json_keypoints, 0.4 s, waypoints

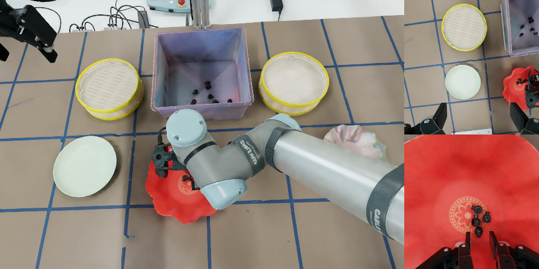R 398 28 42, 1 1 -100, 100 7 1, 31. L 517 304 428, 0 0 -100, -12 -99 0, 89. Camera 187 -18 791, 41 3 -91, -3 -100 -5
{"right": {"points": [397.3, 26.7, 162.1, 372.3, 25.8, 42.0, 423.6, 29.3, 42.2]}, "left": {"points": [517.2, 304.4, 548.4, 510.0, 250.1, 428.4, 523.2, 358.6, 428.4]}}

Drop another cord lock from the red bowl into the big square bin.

{"right": {"points": [396.7, 26.8, 138.8, 371.7, 25.8, 18.7, 422.3, 29.3, 18.8]}, "left": {"points": [517.0, 304.4, 548.4, 510.1, 250.1, 428.4, 523.2, 358.7, 428.4]}}
